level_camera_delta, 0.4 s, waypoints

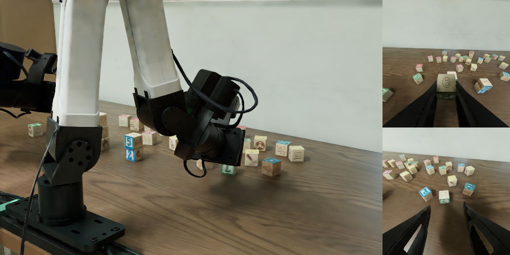R 69 269 853, 33 44 83, 93 1 -38, 59. L -283 205 1034, 62 21 76, 78 -4 -62, 29. Camera 341, 0 25 97, 100 -1 0

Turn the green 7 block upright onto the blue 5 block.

R495497502502491500501 L494509501503498506490
